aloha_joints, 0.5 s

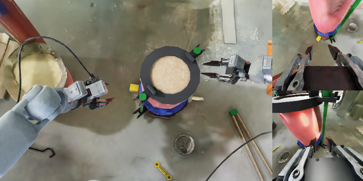R joints -31 58 -6 48 14 17 -75, 500 -139 198, 6 85 -52, 100 -6 1, 34. L joints 80 -43 -15 -110 -6 30 34, 357 174 196, 39 -48 -79, -83 -55 -7, 50. Camera 133 39 1247, 23 4 -97, 18 -98 0
[1.388, -0.745, -0.262, -1.911, -0.108, 0.516, 0.599, 0.49, -0.545, 1.020, -0.099, 0.840, 0.244, 0.295, -1.304, 0.33]

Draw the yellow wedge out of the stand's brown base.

[1.022, -0.762, 0.015, -1.670, 0.031, 0.422, 0.863, 0.49, -0.498, 1.049, -0.136, 0.726, 0.405, 0.378, -1.341, 0.33]
